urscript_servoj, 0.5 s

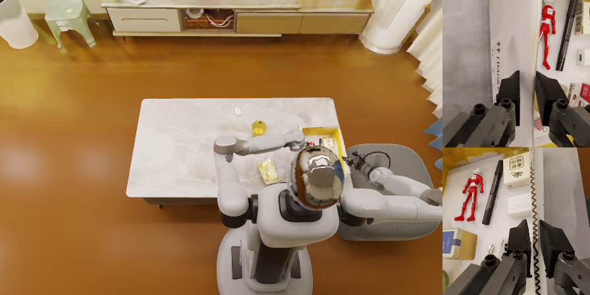R joints 9 -2 -90 101 98 4 -4, 416 -440 122, 67 21 -71, 1 -96 -28, 12. L joints -1 -85 60 -79 -137 7 -56, 467 -216 125, 24 -41 -88, 0 -90 43, 16. Camera -263 254 1584, 45 0 -89, 0 -100 0
servoj([0.1590, -0.0362, -1.5756, 1.7631, 1.7127, 0.0679, -0.0637]) # right
rq_move(223) # right
servoj([-0.0215, -1.4895, 1.0520, -1.3840, -2.3916, 0.1205, -0.9772]) # left
rq_move(212) # left

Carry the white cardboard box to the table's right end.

servoj([0.1357, 0.0032, -1.6006, 1.7299, 1.7263, 0.1105, -0.0665]) # right
rq_move(255) # right
servoj([-0.0039, -1.4986, 1.0685, -1.3530, -2.3742, 0.1262, -0.9489]) # left
rq_move(255) # left
